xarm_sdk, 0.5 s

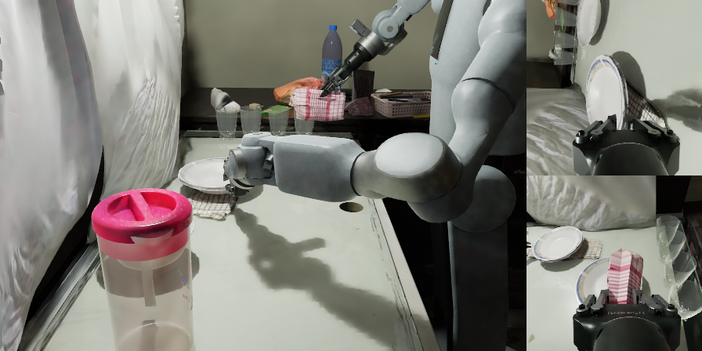R 322 -465 185, 68 21 -70, 17 -98 -13, 36. L 552 -33 63, 35 -78 -51, -25 45 -86, 15. Camera 359 1105 553, 8 -92 -38, -100 -9 0
right.set_servo_cartesian([321.6, -465.3, 185.3, -169.1, -44.8, 2.0])
right.set_gripper_position(304)
left.set_servo_cartesian([551.7, -33.1, 63.2, -120.7, -2.1, -154.5])
left.set_gripper_position(129)

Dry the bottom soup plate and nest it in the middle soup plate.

right.set_servo_cartesian([321.8, -465.4, 185.3, -169.2, -44.8, 2.0])
right.set_gripper_position(261)
left.set_servo_cartesian([505.8, -64.1, 96.5, -120.6, -1.5, -156.9])
left.set_gripper_position(136)
